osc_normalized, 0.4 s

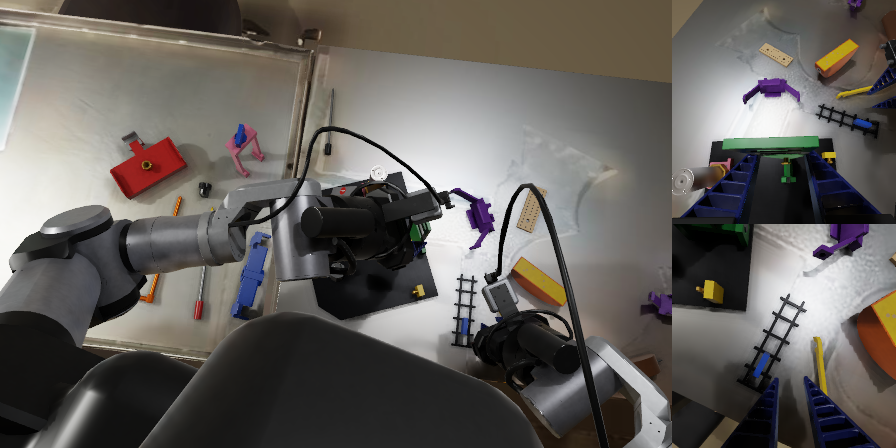R 282 -242 65, 30 22 -93, 68 -73 4, 27. L 368 -60 173, 41 -58 -71, -82 -57 -1, 45. Camera 140 -1 973, 23 9 -97, 35 -94 0

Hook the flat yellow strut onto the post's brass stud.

[-0.023, -0.300, -0.058, -0.293, 0.392, 0.081, 0.47, -0.003, -0.001, -0.004, 0.000, 0.000, 0.000, 1.00]
